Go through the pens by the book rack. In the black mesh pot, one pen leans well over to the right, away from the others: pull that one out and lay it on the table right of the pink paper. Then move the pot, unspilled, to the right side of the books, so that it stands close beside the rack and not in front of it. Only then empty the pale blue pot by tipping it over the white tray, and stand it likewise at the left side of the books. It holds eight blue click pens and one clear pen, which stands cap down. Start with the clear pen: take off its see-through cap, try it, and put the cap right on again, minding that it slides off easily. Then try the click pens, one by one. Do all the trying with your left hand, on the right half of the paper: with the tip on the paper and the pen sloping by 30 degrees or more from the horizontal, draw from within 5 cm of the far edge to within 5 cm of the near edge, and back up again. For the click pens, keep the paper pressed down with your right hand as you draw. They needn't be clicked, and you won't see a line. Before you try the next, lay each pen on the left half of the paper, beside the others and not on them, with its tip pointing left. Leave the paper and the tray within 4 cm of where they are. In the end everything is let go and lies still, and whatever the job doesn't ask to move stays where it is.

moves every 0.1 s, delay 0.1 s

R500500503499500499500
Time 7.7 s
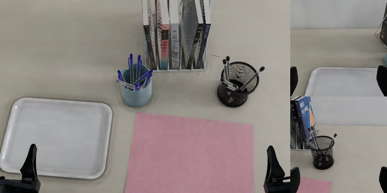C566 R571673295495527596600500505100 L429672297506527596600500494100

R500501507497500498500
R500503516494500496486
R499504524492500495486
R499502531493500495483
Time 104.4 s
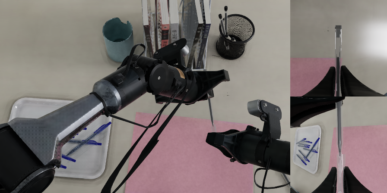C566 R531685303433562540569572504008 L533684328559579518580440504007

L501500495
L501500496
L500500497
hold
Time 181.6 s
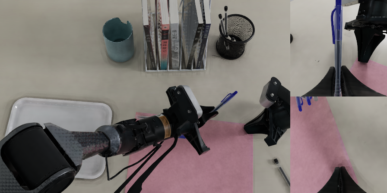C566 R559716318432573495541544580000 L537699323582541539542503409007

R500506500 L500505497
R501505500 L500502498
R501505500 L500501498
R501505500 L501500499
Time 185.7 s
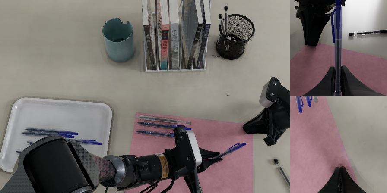C566 R559716318431572495541544580000 L539707298589539523525501403007

R502505500 L495507539499492503494
R501505500 L495507541499492503494
R502505500 L495507538499492503494
R502505500 L494506535499493503494
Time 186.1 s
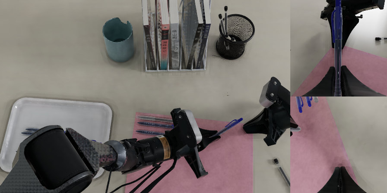C566 R559716318431572495541544580000 L539707313586539532534501406007

R501505499 L493505530499493503494
R502505500 L494505523499495503494
R502505500 L496495514499497503494
R502505500 L497485508
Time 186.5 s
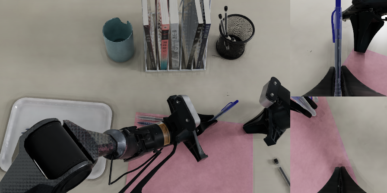C566 R559716318431572495541544580000 L538708322584540537540501408007

R502505500 L498481504
R502505500 L499477503
R502505500 L500483503
R502505500 L499489503
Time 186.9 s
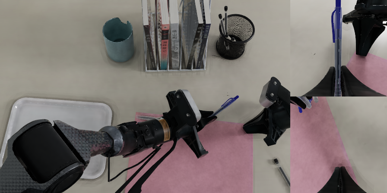C566 R559716318431572495541544580000 L537704322583542537540501409007

R502505500 L499494503
R502505500 L499495503
R502505500 L499495503
R502505500 L500495503
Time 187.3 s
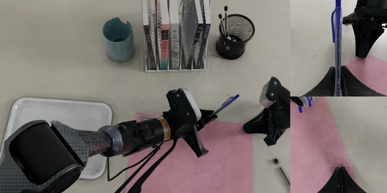C566 R559716318431572495541544580000 L537703322583542537540501409007

R502505500 L500495503
R502505500 L500496502
R502505500 L500498501
R502505500
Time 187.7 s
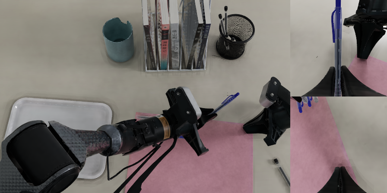C566 R559716318431572495541544580000 L537702323582542538541501409007

R502505500
R502505500
R502505500
R502505500 L498500499501499502494
R502505500 L496501498502499504494
R502505500 L491502496504499510494
R502505500 L485505493506499516494
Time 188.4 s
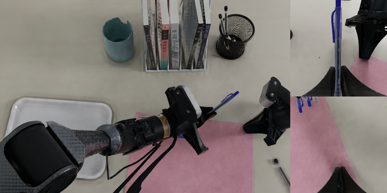C566 R559716318431572495541544580000 L536701324581543539542504409007

R502505499 L481508490506501521494
R502505500 L479509488506502523494
R502505500 L477510488504503524494
R502505500 L476510487503503524494
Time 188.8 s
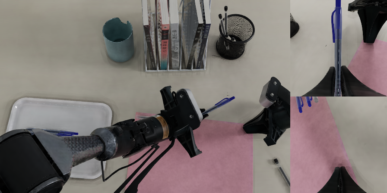C566 R559716318431572495541544580000 L532701323573554542540517410007

R502505500 L475510486501504524494
R502505500 L475510485500505524494
R502505500 L474510485498507523494
R502505500 L474508487496508523494
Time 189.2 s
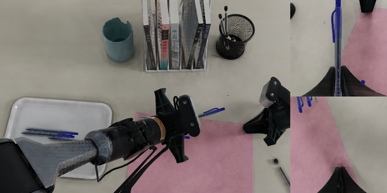C566 R559716318431572495541544580000 L522703319556572541527531409007

R502505500 L475506487494509521494
R502505500 L475506486492510521494
R502505500 L474507485489510519494
R502505500 L473509486487510518494
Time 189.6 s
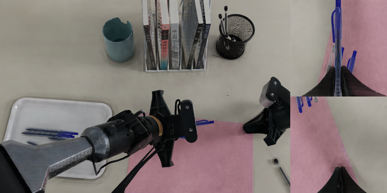C566 R559716318431572495541544580000 L514704316541586532510530405007

R502505500 L473508485484511516494
R502505499 L474507485483512514494
R502505500 L476511485482511511494
R502505500 L478515485482511509494
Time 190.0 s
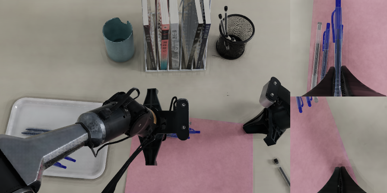C566 R559716318431572495541544580000 L506704313528595514495516401007

R502505500 L485523487486508506494
R502505499 L491528490490505504494
R502505500 L496528493494502502494
R502505500 L498526494496501501494
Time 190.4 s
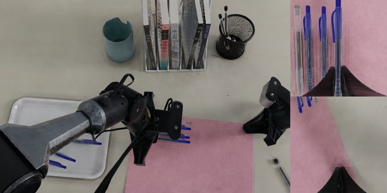C566 R559716318431572495541544580000 L501710310523597500486503401007

R502505499 L499520496
R502505500 L499516497
R502505500 L499512496
R502505500 L498510496
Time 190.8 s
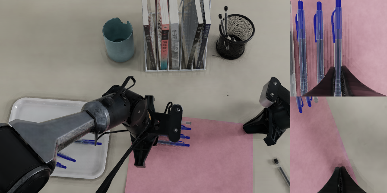C566 R559716318431572495541544580000 L501714310523597499486502401007

R502505500 L498509496498500501514
R502505500 L498508495498500501510
R502505500 L498508496498500501506
R502505500 L498508496
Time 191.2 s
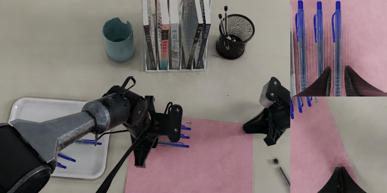C566 R559716318431572495541544580000 L501714310523597499486502401017

R502505500 L498507496
R502505500 L498504497
R502505500 L498496499
R502505500 L498489500
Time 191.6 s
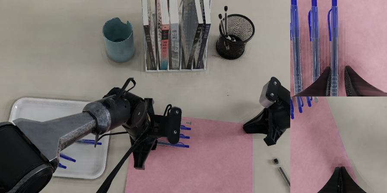C566 R559716318431572495541544580000 L501716309522598497486501401017

R502505500 L487481498501503502504
R502505500 L476473498501505503500
R502505499 L464475496501508505511
R502505500 L456480495501509506509
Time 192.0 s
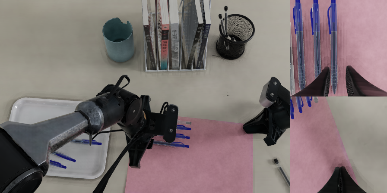C566 R559716318431572495541544580000 L497711309521598498484502401023

R502505500 L454485495501510507500
R502505500 L454486495501509507509
R502505500 L454486495501509506509
R502505500 L454485494501509506505
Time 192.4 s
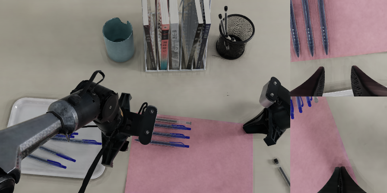C566 R559716318431572495541544580000 L483706308516599498475502403035

R502505500 L453485494501508506510
R502505500 L453485494501508506509
R502505500 L453486494501507506500
R502505500 L453486494501506506510
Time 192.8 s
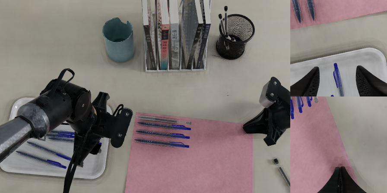C566 R559716318431572495541544580000 L469702308511599499468502405046

R502505499 L453486494500505506509
R502505499 L453486493500505506500
R502505500 L467490494500504505500
R502505500 L471491494500503505509
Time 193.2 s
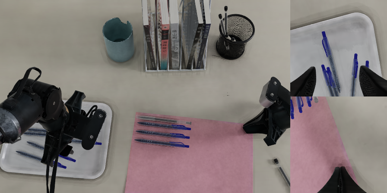C566 R559716318431572495541544580000 L455698307507600500464502407054

R502505500 L472492494500502505509
R502505500 L472491494500502504500
R502505499 L474492494500502504500
R502505500 L478493495499502504500
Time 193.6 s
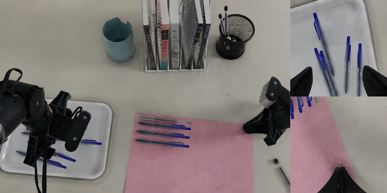C566 R559716318431572495541544580000 L447695306504600501463502407063

R502505500 L483494495499502503500
R502505500 L485495495499502503500
R502505500 L486495495499501503500
R502505499 L487495495499501503500
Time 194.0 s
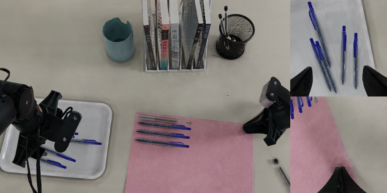C566 R559716318431572495541544580000 L443694306503600501462502407063

R502505500 L487495495499501503500
R502505500 L487496495499501503500
R502505500 L489497495
R502505499 L492497495
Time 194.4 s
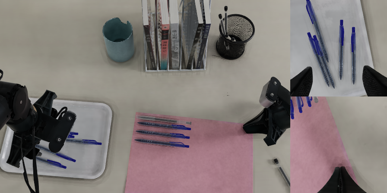C566 R559716318431572495541544580000 L440693306501600502462502407063

R502505500 L494497496
R502505500 L495497496
R502505500 L495498496
R502505500 L495498496
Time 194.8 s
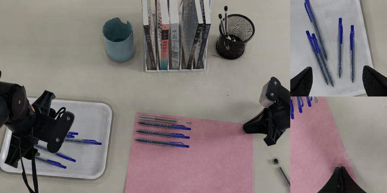C566 R559716318431572495541544580000 L439693306501600501462502407063

R502505499 L496498497
R502505499 L498499498
R502505500
R502505500
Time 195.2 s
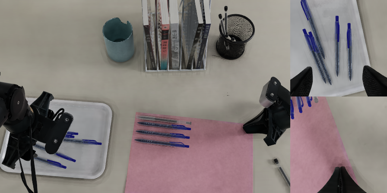C566 R559716318431572495541544580000 L438693305500600501461500408063

R502505500
R502505500
R502505500
R502505500
R502505500 L499506501501500500493
R502505500 L497513503501500500493
R502505499 L495526505501500499472
R502505500 L493537508502500499475
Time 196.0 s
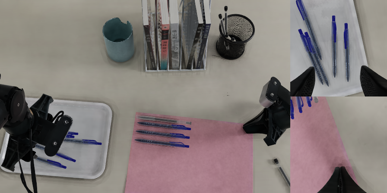C566 R559716318431572495541544580000 L438695304499600500462499408050

R502505500 L494532508501500499488
R502505499 L496534507501500499486
R502505499 L497538507501500499487
R502505500 L498531505501500499494
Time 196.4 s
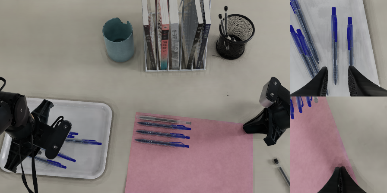C566 R559716318431572495541544580000 L435706305499600499461499408023

R502505500 L500526505
R502505500 L502524504
R502505499 L502520503
R502505500 L502515503
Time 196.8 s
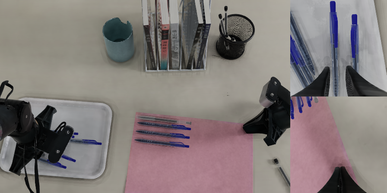C566 R559716318431572495541544580000 L434713306499600500460499408020

R502505500 L502509503
R502505500 L502506502
R502505499 L502504502
R502505499 L502504501
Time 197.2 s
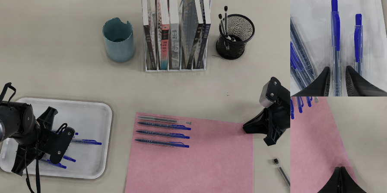C566 R559716318431572495541545580000 L434716306499600500460500408020

R502505500 L502504501
R502505500 L502503501
R502505500 L502503501500499499480
R502505499 L501502501500499500480
R502505500 L501502502501499500493
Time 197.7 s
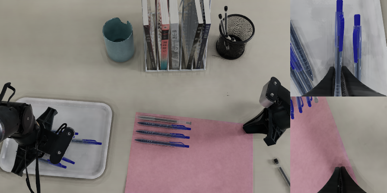C566 R559716318431572495541545580000 L434716306500600500461500408007

R502505500 L501501502501500500494
R502505499 L501501502501500500494
R502505499 L501495502
R502505500 L500489502
R502505500 L508480503504500500494
R502505499 L516472506507501499494
R502505500 L528474507511501498494
